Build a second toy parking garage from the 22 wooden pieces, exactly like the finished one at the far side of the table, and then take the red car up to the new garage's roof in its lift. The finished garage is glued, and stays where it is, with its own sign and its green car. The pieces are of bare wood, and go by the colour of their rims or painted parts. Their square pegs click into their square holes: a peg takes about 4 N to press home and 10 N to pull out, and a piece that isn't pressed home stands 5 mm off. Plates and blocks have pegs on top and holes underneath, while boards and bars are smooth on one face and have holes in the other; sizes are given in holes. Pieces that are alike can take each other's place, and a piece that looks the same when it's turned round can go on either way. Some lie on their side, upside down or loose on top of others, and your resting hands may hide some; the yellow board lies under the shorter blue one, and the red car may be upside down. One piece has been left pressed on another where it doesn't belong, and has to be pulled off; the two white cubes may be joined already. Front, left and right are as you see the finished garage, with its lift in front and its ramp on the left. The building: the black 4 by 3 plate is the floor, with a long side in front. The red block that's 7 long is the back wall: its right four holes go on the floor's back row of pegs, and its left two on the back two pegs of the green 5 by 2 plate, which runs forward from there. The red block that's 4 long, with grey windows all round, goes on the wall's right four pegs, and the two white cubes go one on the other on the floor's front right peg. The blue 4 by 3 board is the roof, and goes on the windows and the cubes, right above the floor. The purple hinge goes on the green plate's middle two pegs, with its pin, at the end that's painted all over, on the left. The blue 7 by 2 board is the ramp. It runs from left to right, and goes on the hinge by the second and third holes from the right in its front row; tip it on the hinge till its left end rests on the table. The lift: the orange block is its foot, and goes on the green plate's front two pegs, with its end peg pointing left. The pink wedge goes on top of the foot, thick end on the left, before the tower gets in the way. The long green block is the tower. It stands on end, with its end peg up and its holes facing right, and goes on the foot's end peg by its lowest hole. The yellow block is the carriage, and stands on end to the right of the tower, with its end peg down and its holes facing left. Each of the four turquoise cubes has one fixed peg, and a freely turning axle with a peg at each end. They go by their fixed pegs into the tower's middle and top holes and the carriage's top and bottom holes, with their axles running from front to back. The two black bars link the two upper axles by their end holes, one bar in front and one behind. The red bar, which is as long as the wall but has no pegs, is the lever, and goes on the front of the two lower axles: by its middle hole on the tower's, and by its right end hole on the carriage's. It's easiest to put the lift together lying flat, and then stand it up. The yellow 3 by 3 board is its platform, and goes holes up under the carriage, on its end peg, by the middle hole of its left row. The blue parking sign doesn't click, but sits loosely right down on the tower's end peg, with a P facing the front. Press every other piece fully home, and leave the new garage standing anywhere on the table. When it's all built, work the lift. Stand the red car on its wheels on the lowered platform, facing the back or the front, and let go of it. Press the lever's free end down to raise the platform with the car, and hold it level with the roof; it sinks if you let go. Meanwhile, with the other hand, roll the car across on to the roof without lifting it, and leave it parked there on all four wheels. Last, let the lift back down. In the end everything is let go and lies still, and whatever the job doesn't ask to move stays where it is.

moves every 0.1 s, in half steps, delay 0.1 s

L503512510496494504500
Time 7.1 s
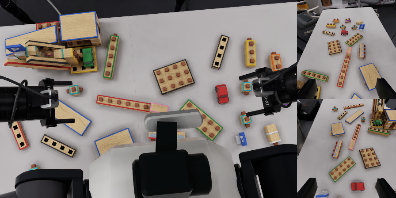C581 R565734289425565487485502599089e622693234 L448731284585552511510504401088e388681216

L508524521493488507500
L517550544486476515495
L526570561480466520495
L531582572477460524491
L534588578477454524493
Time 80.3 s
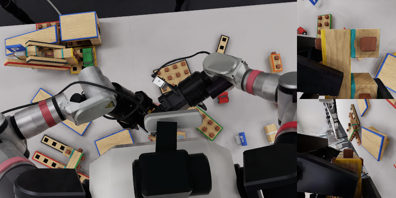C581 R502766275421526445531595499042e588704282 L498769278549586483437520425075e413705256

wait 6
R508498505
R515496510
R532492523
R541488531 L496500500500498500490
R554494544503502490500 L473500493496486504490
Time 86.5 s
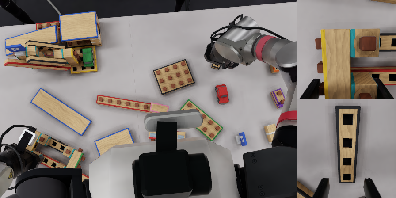C581 R561798331500600500595500469050e584687295 L398798249511597524591500458074e390680204

L500504500
L500506500
L500506500
L500504500
L500504500
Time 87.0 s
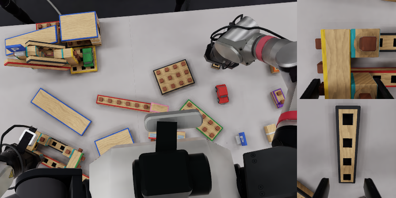C581 R561798331500600500595500469050e584687295 L398799249511597524591500458074e391681204

L500504500
L500504500
L500504500
L500504498
L500500500
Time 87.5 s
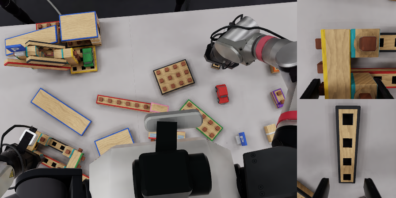C581 R561798331500600500595500469050e584687295 L398799249511597524591500458074e391681205

hold
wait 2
R500508498 L500500500500500500514
R500514498 L500500500500500500514
R494526495 L498490498500500500512
R494534495 L499480494
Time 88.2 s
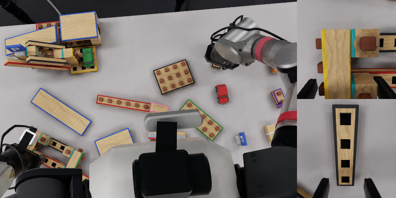C581 R562801331500600500595500469050e583689295 L398799249511597524591500458086e391680204

R496528496 L493462489
R496518498 L493448487
R496508500500498500460 L493458489
R496504500500498500460 L497472490
R496502502500500500464 L499486494
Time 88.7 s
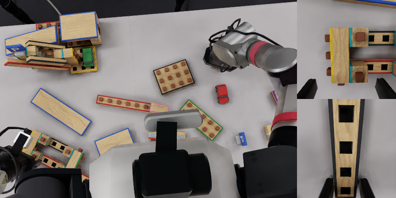C581 R562805330500600500595500470037e580693293 L397790247511596524591500458087e389672203

R496502500500500500470 L498494498
R496502500500500500470
R496500500500500500470
hold
hold
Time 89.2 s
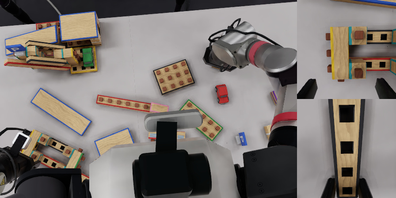C581 R562805330501600500595499469031e580693294 L397789246511597524590500457087e388669204

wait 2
R496494500 L515494506499504494500
R498486500 L529488511499510490500
R496470496501494506490 L552480522500518482496
R496478496501494506490 L546482517498514484500
R491474493501492508490 L556474522498518480500
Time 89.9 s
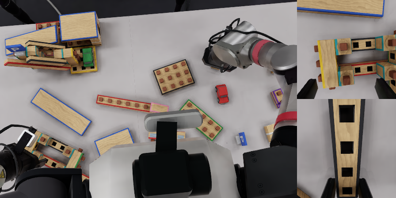C581 R560802329498600500596502472031e584690294 L404786249522595522587492451085e386667210

R494480495501494506490 L545480515498516484500
R478472482506482521490e550482485 L571470530501520474492
R454460461508468535490e573478474 L604458539502532462492
R440456443513460546490 L618454547507532454489
R432456440517456552490 L617454551509532455493
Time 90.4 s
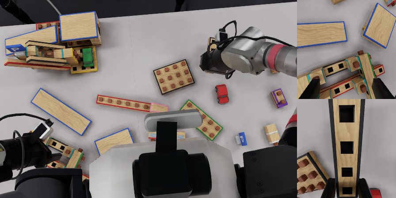C581 R551794323477597503597524493031e595686291 L424778255549586513569471433075e386670212

R435460435519458550490 L615458551511530455489
R438464443523464547490 L617460553513530453492
R464478464513480530490 L567478531509516473500
R465480466515482530490 L571480530511514471492
R472484477516486524490 L550488517506512479492
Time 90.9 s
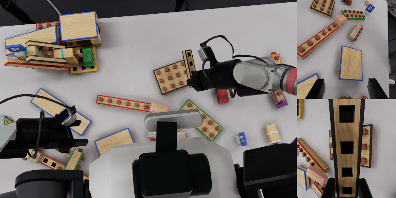C581 R536786309440580504577556531031e608690278 L450768266578562505538459417061e391686215

R462484460517484530490 L573480530511514469500
R469482475518484524490 L550486519508510479500
R460484460519484530490 L573482530511512469494
R468484477520488524490 L550490519508510479494
R462484458521486530490 L575482528511512469500
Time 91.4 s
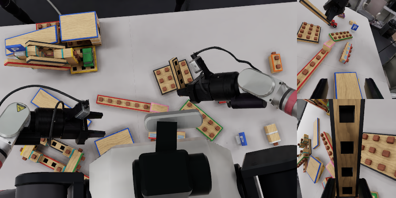C581 R526781300421562505554565553031e609701262 L466764272591541500518460410051e399700221

R443474450540480544490 L591480534516514460500
R433476434543482553490 L606476542519512454500
R436478441545488551490 L573484530513508469500
R434480443547492551490 L548490519508506481500e532520540
R439482445543494547490 L521496508505502490500e509502525
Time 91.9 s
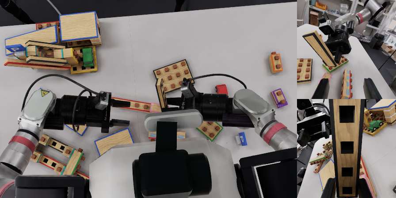C581 R511775287404526506520555581031e599716244 L486760279599513495499469405050e412713230

R447484450540498542490 L508500499
R463490468527500529490
R476494481516502518490
R490496495509502509490
hold
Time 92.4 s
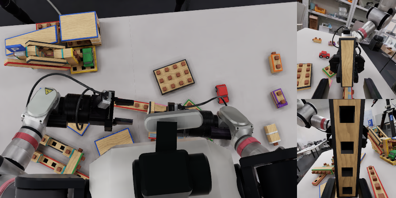C581 R499772275401492506503530595031e580725238 L488759280599509495498471404050e413714233

R504498504
R504498504
R504498504
R502500502
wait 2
L506500501
L512500499
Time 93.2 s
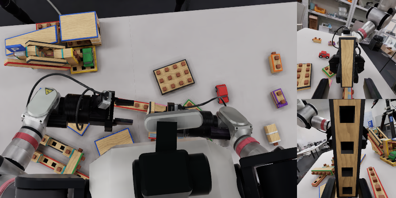C581 R499772276401491506503529596031e579725238 L488759280599509495497471404050e414714233

L526502497
L537502494502502498500
L543502495
L545502497
L538500498
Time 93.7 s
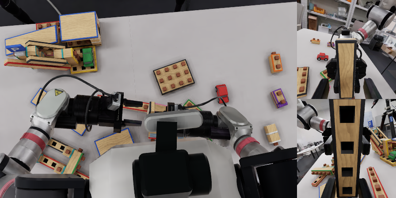C581 R499772276401491506503529596031e579725239 L496760279599509494497472404050e416716233

L532500497
L520500500
L512500499e499498508
L506500501500500500460e495496508
L500500500500500500460
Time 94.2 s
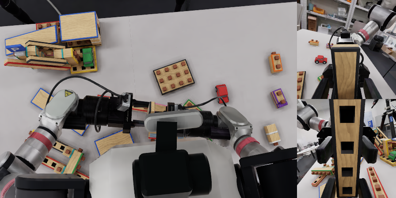C581 R499772276401491506503529596031e579725239 L502760279599509494497472404043e418717234

L500498502500500500464
L500498500500500500470
L500498500500500500470
L500500500500500500470
hold
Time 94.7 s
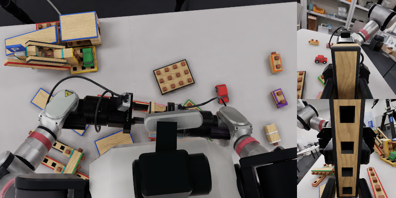C581 R499771276401491506503529596031e579725239 L502760279599509494497472404031e418716234

hold
hold
hold
R500502500500500500514
R500500500500500500512
R500500500500500500510
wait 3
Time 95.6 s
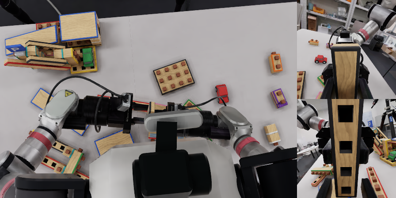C581 R499772276401491506503529596042e579725239 L502760279599509494497472404031e418716234

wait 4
R508500499
R516502498
R534504498
R549504497
R555506498
R553506498 L498500500
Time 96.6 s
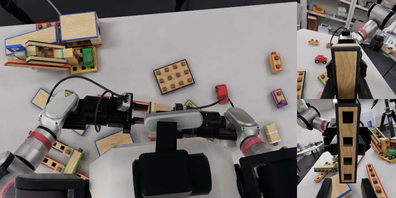C581 R506772275401490506502529596042e582724239 L502760279599509494497472404031e417716234

R538506498 L481506494505502511490
R526504501 L461512488510502519490
R512500501e515494512 L430520478518504536490
R504500502e513494511 L408526472523506547490
L393530466527512553490
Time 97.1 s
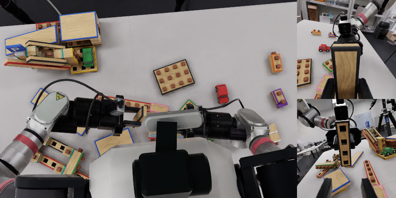C581 R514773275401490506503530595042e586723240 L491764276596529494500481402031e408709231

L387532464526514557490
L385530464526516559490
L385528462524518559490
L385528462522522559490
L383530461520524558490
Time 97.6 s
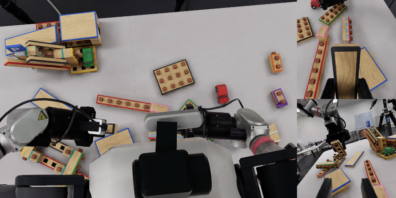C581 R513773275401491506503529596042e586723240 L461772268566575496490503401031e390688227

L383528463516524558490
Re509496509 L385528462514524558490
Re509496511 L391528464510526555490
L397528465506526553490
L422526474506518541490
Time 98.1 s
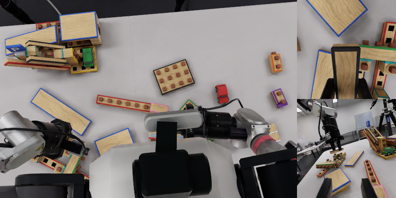C581 R513773275401491506503529596042e587722242 L430780259517598499465505406031e386676226

L448526478503512528490
L475520487501506512490
L491514493
L498506498
hold
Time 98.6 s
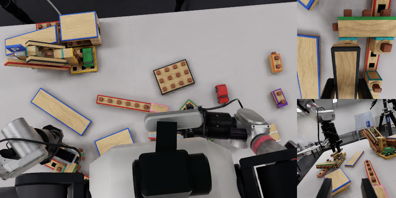C581 R513773274401490506503530596042e587722242 L421785256500600500458501409031e386678223

Le503506492
Le503506492
hold
hold
hold
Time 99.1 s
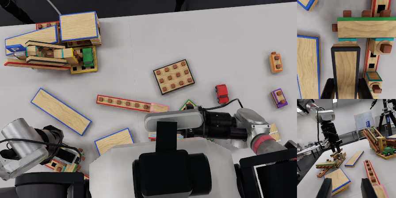C581 R513773275401491506503529596042e587722242 L421785256501600500458501409031e387679222

L498508498500502502490
L498514496
L502516496
L502514498
L502510500
L502506500
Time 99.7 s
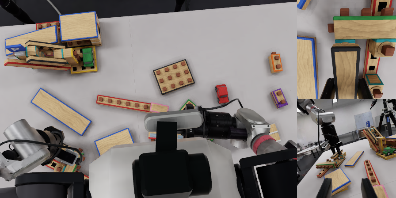C581 R513773275401491506503529596042e587722242 L421788255499600500457500410031e388681222

hold
hold
hold
L502502502
hold
hold
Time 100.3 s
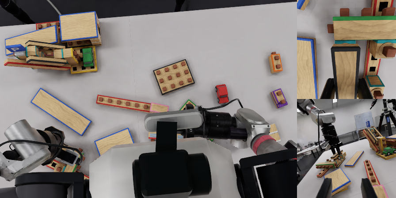C581 R513773275401491506503529596042e587722242 L421789255500600500457500410031e388682222

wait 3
L500502500
hold
L500504500
L500504500
L500504500
L500504498
L500506498
